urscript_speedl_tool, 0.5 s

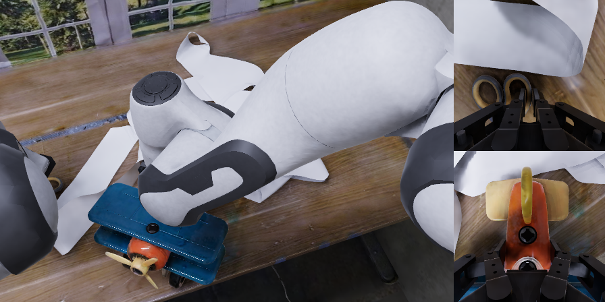R -97 781 394, 0 100 -1, 93 0 -36, 54. L -419 858 416, 1 100 -1, -28 -1 -96, 10. Camera 880, 0 84 54, 100 0 0

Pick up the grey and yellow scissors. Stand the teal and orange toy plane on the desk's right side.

speedl(in_tool([0.000, 0.001, -0.063, 0.00, 0.00, -0.02]), a=5) # right
rq_move(214) # right
speedl(in_tool([0.002, 0.002, -0.056, 0.00, 0.00, 0.00]), a=5) # left
rq_move(255) # left
